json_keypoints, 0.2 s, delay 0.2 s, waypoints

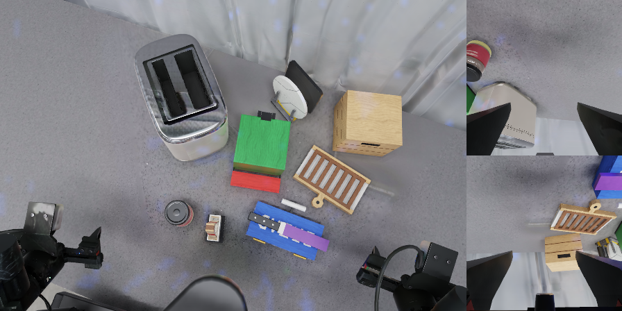R 290 -307 180, 62 -3 -79, 8 100 2, 83. L 177 297 189, 55 10 -83, -18 98 0, 83. Camera 245 5 797, 25 7 -97, 27 -96 0
{"right": {"points": [216.6, -302.7, 274.6, 286.2, -357.7, 178.9, 294.7, -255.5, 181.3]}, "left": {"points": [110.5, 284.7, 288.2, 167.4, 347.3, 188.7, 186.2, 246.0, 189.1]}}

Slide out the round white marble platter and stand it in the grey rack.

{"right": {"points": [199.8, -315.6, 282.5, 263.1, -375.7, 185.4, 278.1, -273.6, 186.8]}, "left": {"points": [112.2, 283.5, 289.7, 168.0, 346.7, 189.9, 186.4, 245.3, 189.2]}}
